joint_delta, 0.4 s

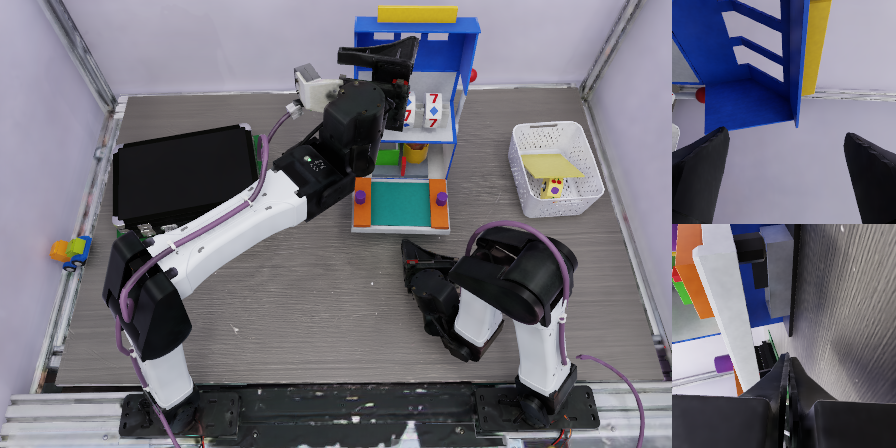R joints 47 113 15 74 46 108, 306 -112 41, 95 -1 -30, -30 0 -95, 0. L joints -50 102 96 2 -37 -92, 414 -77 405, 97 -22 -7, 6 -2 100, 85. Camera -168 15 970, 49 1 -87, -1 -100 -2

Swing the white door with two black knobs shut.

R436518560482437453500 L500500500500500500501
